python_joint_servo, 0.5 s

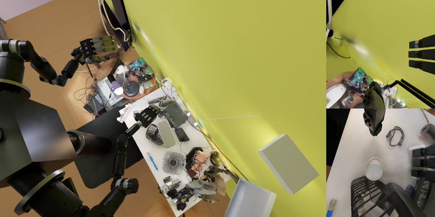R joints 115 -86 -142 -51 125 -39 -97, 390 -42 43, -34 -11 -93, -89 37 28, 114, tips -112 -40 144, -161 -171 120, -135 -192 120, -109 -214 120. L joints -72 -79 -159 72 -138 -111 -36, 416 444 295, 78 2 -63, 63 -1 78, 114, tips -112 41 144, -161 174 130, -136 197 129, -109 216 121. Camera 393 -329 1278, 13 22 -97, 85 -52 0
right.servo_j([2.009, -1.493, -2.481, -0.885, 2.187, -0.675, -1.694])
right.gripper.move(0.114)
right.move_thumb(-0.112, -0.040, 0.144)
right.move_index(-0.161, -0.171, 0.120)
right.move_middle(-0.135, -0.192, 0.120)
right.move_ring(-0.109, -0.214, 0.120)
left.servo_j([-1.260, -1.373, -2.770, 1.252, -2.400, -1.939, -0.627])
left.gripper.move(0.114)
left.move_thumb(-0.112, 0.041, 0.144)
left.move_index(-0.161, 0.174, 0.130)
left.move_middle(-0.136, 0.197, 0.129)
left.move_ring(-0.109, 0.216, 0.121)

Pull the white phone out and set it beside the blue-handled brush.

right.servo_j([1.944, -1.525, -2.458, -0.939, 2.174, -0.787, -1.714])
right.move_middle(-0.136, -0.193, 0.119)
left.servo_j([-1.262, -1.375, -2.770, 1.261, -2.399, -1.934, -0.633])
left.move_middle(-0.135, 0.196, 0.130)
left.move_ring(-0.109, 0.215, 0.122)
